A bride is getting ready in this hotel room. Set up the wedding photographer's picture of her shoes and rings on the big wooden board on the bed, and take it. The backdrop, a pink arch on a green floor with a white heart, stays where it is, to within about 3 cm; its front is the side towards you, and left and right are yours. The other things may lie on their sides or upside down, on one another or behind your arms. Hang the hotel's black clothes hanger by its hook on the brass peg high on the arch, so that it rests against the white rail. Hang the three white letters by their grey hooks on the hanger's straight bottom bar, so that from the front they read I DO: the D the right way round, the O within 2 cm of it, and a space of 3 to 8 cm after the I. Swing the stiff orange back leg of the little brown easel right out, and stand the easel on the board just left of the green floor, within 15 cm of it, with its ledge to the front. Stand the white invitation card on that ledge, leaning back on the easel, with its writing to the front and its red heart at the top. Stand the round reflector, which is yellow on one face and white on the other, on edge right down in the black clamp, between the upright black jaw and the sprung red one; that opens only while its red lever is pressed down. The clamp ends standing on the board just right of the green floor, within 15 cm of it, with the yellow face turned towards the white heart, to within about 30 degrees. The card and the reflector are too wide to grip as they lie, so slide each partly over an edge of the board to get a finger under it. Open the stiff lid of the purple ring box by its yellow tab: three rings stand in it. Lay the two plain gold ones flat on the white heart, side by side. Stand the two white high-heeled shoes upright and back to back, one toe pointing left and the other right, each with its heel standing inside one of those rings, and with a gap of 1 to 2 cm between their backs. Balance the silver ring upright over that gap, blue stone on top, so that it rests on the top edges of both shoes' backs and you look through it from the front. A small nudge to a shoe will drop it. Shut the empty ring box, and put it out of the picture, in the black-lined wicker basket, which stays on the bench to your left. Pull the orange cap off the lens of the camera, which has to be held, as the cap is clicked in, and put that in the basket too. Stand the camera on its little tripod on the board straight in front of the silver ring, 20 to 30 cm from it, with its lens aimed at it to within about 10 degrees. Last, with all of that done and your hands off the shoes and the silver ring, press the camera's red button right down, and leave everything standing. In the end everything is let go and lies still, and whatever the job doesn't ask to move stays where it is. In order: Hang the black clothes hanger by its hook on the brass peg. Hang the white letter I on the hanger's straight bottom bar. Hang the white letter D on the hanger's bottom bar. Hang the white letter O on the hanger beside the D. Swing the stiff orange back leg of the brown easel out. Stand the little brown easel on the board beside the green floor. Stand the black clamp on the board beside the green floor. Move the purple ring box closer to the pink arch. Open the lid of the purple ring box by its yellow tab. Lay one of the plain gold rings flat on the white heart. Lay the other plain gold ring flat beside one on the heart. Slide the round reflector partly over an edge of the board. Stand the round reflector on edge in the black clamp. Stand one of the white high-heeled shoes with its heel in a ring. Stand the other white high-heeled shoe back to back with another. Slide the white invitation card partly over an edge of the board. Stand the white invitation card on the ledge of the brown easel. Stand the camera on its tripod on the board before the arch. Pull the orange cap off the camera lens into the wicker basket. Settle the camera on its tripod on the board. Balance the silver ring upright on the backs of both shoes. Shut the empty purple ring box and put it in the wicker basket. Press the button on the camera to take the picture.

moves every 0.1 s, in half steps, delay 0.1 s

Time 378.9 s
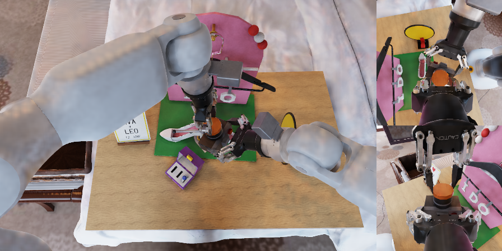C566 R511677318445574538551494586096e624604232 L510660317521597490479494402051e434564260

R501504498 L495460503
L491456505
L488458511
L488462511
L490480510
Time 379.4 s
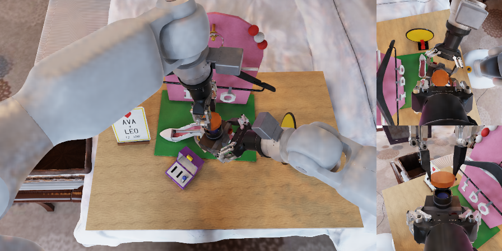C566 R511677318445575538551494586096e624604232 L509650317522597489478494403051e433562258

L493494509
L492502507
L493502505
L493504505
L493504505
L495502503
